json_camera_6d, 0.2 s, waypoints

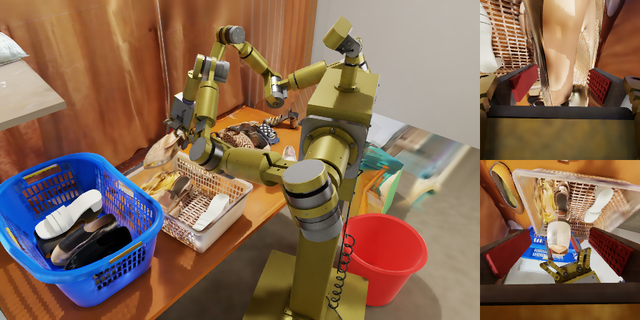R -184 -160 1359, -35 94 4, 87 34 -37, 81. L -240 -70 1317, -32 66 69, -79 -58 19, 69. Camera 966, 0 -83 -56
{"right": {"position": [-0.184, -0.160, 1.359], "rotation": [0.358, 0.095, 0.929, 0.865, 0.339, -0.369], "gripper": 0.081}, "left": {"position": [-0.240, -0.070, 1.317], "rotation": [-0.521, 0.483, -0.703, -0.793, -0.580, 0.188], "gripper": 0.069}}

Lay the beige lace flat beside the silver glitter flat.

{"right": {"position": [-0.193, -0.144, 1.356], "rotation": [0.367, 0.105, 0.924, 0.866, 0.325, -0.381], "gripper": 0.083}, "left": {"position": [-0.240, -0.070, 1.317], "rotation": [-0.521, 0.483, -0.703, -0.793, -0.580, 0.188], "gripper": 0.028}}
